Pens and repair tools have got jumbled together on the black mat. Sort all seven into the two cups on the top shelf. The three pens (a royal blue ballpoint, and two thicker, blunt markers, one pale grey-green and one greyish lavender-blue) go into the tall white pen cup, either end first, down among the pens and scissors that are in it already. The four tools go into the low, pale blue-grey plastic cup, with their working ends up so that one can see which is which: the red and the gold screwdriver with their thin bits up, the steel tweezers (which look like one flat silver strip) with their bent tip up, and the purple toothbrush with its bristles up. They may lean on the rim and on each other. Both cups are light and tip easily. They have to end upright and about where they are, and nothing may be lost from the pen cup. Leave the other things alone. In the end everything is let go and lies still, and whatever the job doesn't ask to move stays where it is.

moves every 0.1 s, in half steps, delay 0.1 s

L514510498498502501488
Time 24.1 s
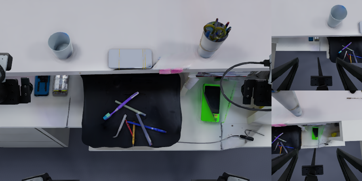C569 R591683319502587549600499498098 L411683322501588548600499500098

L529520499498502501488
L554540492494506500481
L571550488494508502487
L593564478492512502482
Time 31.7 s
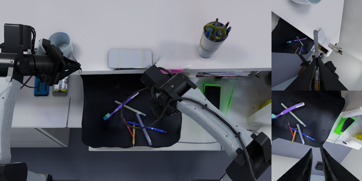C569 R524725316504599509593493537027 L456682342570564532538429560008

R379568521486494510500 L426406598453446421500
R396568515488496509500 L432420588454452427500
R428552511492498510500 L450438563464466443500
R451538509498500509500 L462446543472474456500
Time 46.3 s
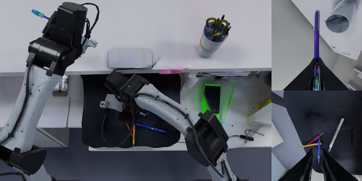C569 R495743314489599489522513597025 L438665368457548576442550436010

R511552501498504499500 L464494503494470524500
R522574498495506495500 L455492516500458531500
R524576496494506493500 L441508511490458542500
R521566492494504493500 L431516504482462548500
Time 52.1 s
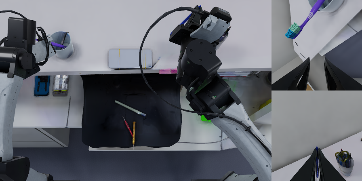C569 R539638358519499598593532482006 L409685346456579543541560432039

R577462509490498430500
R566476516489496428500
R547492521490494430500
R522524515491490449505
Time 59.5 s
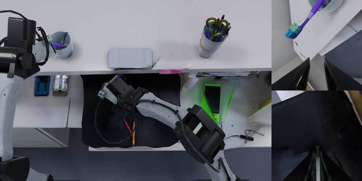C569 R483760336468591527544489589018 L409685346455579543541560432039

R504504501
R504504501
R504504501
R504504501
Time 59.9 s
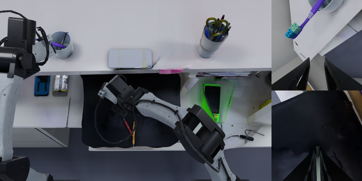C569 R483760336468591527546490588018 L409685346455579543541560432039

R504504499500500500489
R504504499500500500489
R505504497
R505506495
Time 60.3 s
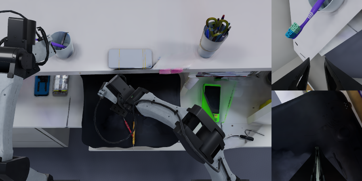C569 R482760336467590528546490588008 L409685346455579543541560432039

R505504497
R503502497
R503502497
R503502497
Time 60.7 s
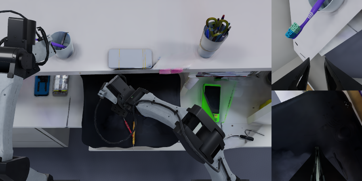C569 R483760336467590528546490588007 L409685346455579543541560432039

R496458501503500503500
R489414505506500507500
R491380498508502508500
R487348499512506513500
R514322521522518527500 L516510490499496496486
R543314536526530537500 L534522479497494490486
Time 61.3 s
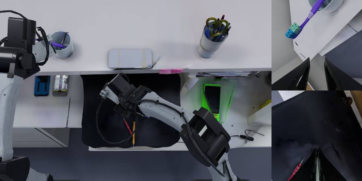C569 R486752333470592525547491588007 L409685346455579543541560432035

R564334523523534540500 L562542461496484476493
R574364514516536539500 L588560448493478467500
R581370510515538542500 L613576435494468452500
R585360511518540547500 L630586427494460444500
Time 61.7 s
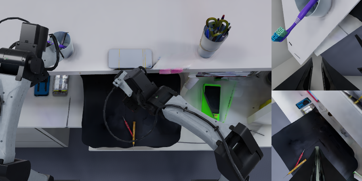C569 R495730335459582540562492578007 L417691340460584537550554432025

R590340522522542552500 L640592420492452438500
R593334523523540556500 L646592416492448436500
R591338526522536554500 L646594412487446435500
R589346524520534553500 L646592410483446436500
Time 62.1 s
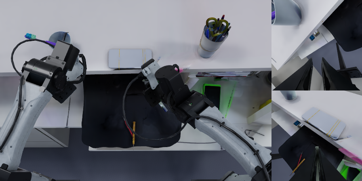C569 R510709339453565559579501562007 L439704328477593528573535442025

R585346525520532553500 L645590408479444437500
R587346523522530554500 L647590408477444438500
R588344520522528554500 L648588410476442440500
R589340518525528556500 L647586406473442443500
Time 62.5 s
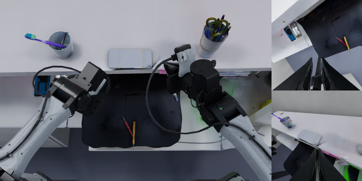C569 R526688345453545575588516546007 L462718317500598521591508459025

R587334516527528555500 L642586403467442447500
R588324514529528556500 L635586399464442449500
R581328510530524552500 L613584402462448458500
R573336504529520548500 L591584406460454467500
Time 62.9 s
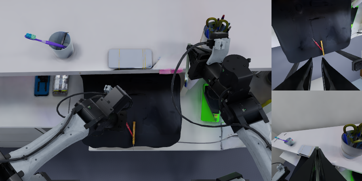C569 R541670350459526587589534531007 L488729306525595517596478482025

R551368497524514537500 L552580429464466481500
R537390492522510527500 L524580448469478494500
R522414488517504518500 L505564464478488502500
R513426486516502512500 L499546473485494504500
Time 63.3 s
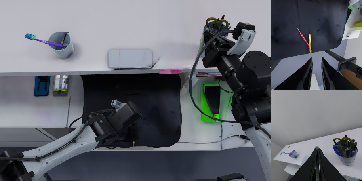C569 R548658353465514593585546525007 L498738298536592512593464500025

R506434484515498509500 L496534476488498503500
R504436484516498506500 L496532478488500503500
R506436484516498504500 L494532477489502505500
R506438484516500504500 L494530477491502504500
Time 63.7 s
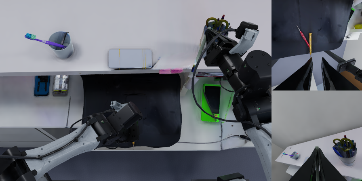C569 R549657353465513593584549525007 L498739298536593511593463503025

R504448484513500503500 L497526480493502504500
R503468489509500502500 L499514488
R500484494 L501506496
R501496498
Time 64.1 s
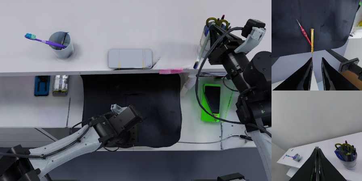C569 R550650352465506593583548528007 L498742295535594507594465504025

hold
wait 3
R519502508509508494500 L500514500500502500500
R539504515519516485500 L502528499502504499500
R556502516534526481500 L499548496502508499500
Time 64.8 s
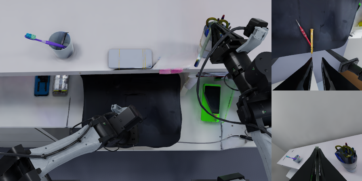C569 R551646352466501594583547530007 L498743296535593508593464504025

R563510519543532476500 L498560494502512499500
R567524549541534468500 L498558494501512502500
R568538579537536461500 L497550495501508502500
R563562597526534456500 L498534499501506502500
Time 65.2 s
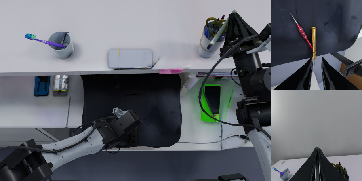C569 R561636354477468592590529532007 L499753295536593507593463501025

R557588601514532457500 L498524499
R535604569502522467500 L500514500
R515608542496512476500 L500506500
R488616524490504484500
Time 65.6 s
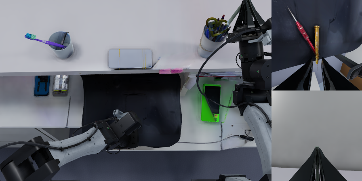C569 R570639365486456589597510521007 L498757295536593507593464501025

R476620521487500491500
R476626519484500494500
R480628518484500496500
R481626515484500496500 L500500500502504499480
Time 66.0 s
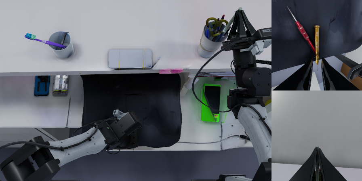C569 R570652366485455588598505520007 L498757295536593506593464500025

R485626514484500496500 L500500500502502499480
R485624512482500496500 L500500500502502499493
R484620510485500498500
R484606510485500498500 L508460506503500495500
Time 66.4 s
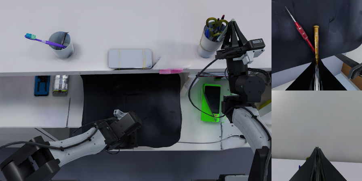C569 R569663365484455588598504520007 L498757295536593507593464498006

R484596510483500498500 L515424511506500490500
R489556505489502499500 L512392522510498491500
R492522500498502499500 L515370535516498490500
R494516502498502499510 L497376559525512508500
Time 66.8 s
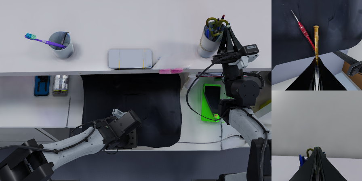C569 R568670365484456588598504521007 L497751294533594505594467498006

R494520502495502497510 L475392577530526529500
R493522504493502498506 L446400595537546548500
R495522503493502498500 L428406604540562560500
R500532494489502497500 L414402607541572568500
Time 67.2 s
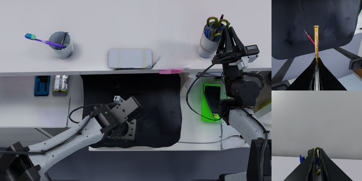C569 R568669365484455588598504521016 L492737299521598507597480486006

R504540484483504498500 L412390612541576570500
R499524457485502498500 L409380619539576570500
R493498434491502498500 L405376620538574573500
R492466422499502498500 L403374620535572578500
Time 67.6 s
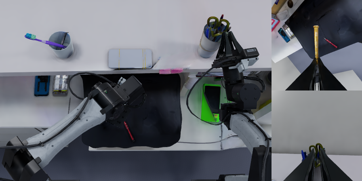C569 R568671361483460590598505520016 L477719314488597520582521447006

R493452419504502499500 L403372618531568581500
R494472439 L403368618529564586500
R495496458 L400366617528560590500
R496524486492502500500 L402362615522556593500
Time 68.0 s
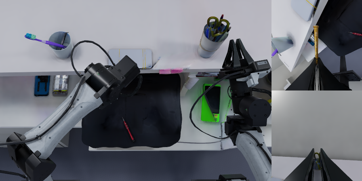C569 R568659348483454587598503521016 L464702331465584540546553429006

R496536501489502499500 L399358611518550599500
R498538507489502499500 L397356605509542605500
R498536507489502499500 L396358600500536612500
R498536507490502501500 L404374585494526605500
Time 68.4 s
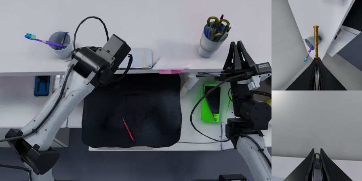C569 R568658346483454587598503521016 L451683349446561558499569428006

R498536507490502501500 L411388569487516601500
R497528505492502500500 L429414545486506580500
R499518504 L445432527486500564500
R501508502 L462452512490498542500
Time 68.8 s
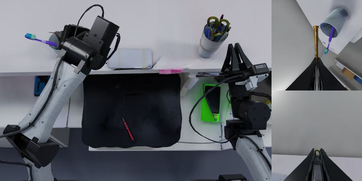C569 R567662347483457589598504520016 L441670361433537564463558428006

R501504502 L474462505498496525500
L479470499502494514500
L481474497504494509500
L481476499507492504500
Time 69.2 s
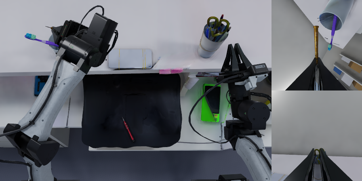C569 R568662347484458589598504520016 L439668363430532564455549426006

L481476499507492504500
L485478498509494502500
L489488497504496501500
L495494497
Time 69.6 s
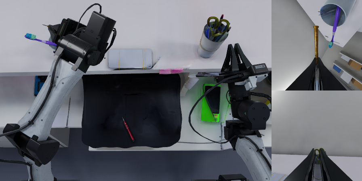C569 R568662347484458589598504520016 L437666363428529563456550426006

L498496499
L499496498
hold
hold
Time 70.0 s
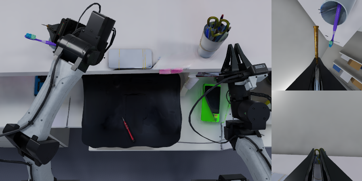C569 R568662347484458589598504520016 L437665363427529562456550426006

hold
hold
L483510506486500504500
L464522512469500508500
L452536521452502515500
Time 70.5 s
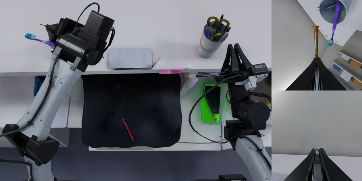C569 R568663347484458589598504520016 L435664362426529561456548424006

L452550529439508518500
L472550518447510512500
L488542503460512506500
L522552498482512501500
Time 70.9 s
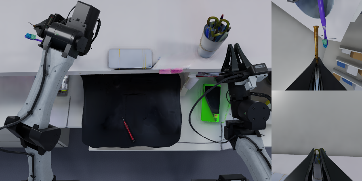C569 R568663347484458589598504520016 L426669365423536552455526415006

L543570497493512498500
L539578492495508497500
L531566486497506497500
L519546485501504496500
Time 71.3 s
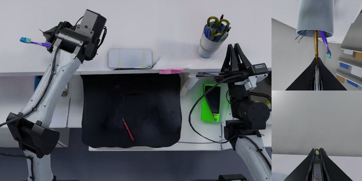C569 R568663347484458589598504520016 L429682366424539551451518414006

L515534486503504495500
L510520491501502496500
L506512498
L506504498501502498520
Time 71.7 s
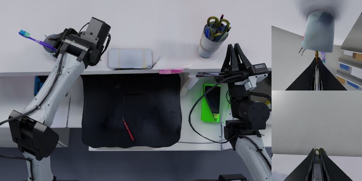C569 R568663347484458589598504520016 L430689366424539551452517414006

L510504497499502498520
L509504496498504499512
L509504496
L515492488
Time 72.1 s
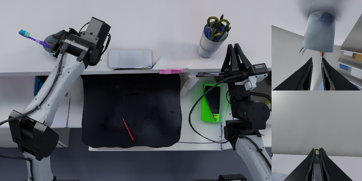C569 R568663347484458589598504520016 L430689366424539551452518414026

L524480481496504499500
L530456473
L541440477506502492500
L545458466520496474500
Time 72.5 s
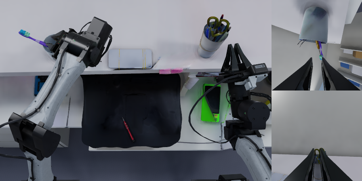C569 R568663347484458589598504520016 L432683362424540550451514414026

L547478457532490456500
L557532448539476436500
L563566440545462418500
L569588422547446405500
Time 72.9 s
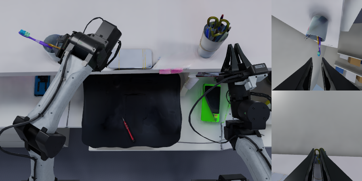C569 R568663347484458589598504520016 L439682356428547552460533415026

L569600408547432397500
L575604400542418394500
L579606399538406393500
L586608401529396399500
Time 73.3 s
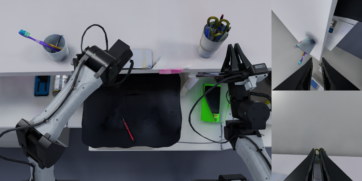C569 R568663347484458589598504520016 L450698343439567543506558419026

L592610400518388404500
L596606402510382411500
L598606402501378417500
L598604408489376426500
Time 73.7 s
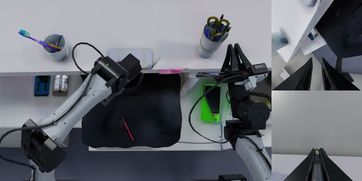C569 R568663347484458589598504520016 L463714330456586525568550446026

L599604412480374431500
L596604423471376437500
L591606429463378444500
L580600436457392453500
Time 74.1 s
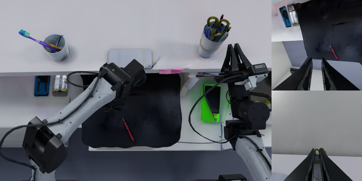C569 R568663347484458589598504520016 L478728321483598503598517498026

L572594442455406462500
L548580454462434475500
L528568464472456487500
L511544470478476493500
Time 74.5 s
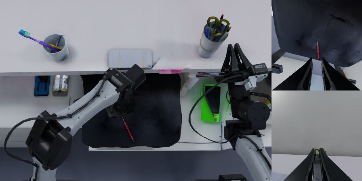C569 R568663347484458589598504520016 L489741316504599488593501538026

L504528476482488496500
L501520481487494497500
L500520484489496499500
L498520486490496501500
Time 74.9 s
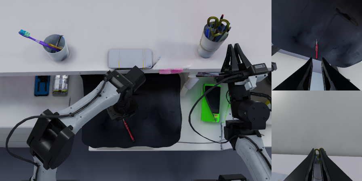C569 R568663347484458589598504520016 L490743314507599484590501544026

L496520486490498501500
L497516488492498500500
L498510492
L501504498
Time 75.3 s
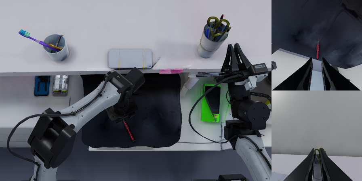C569 R568663347484458589598504520016 L490745313507598481589503545026

hold
hold
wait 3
L502512499502504499500
L503526497502506499500
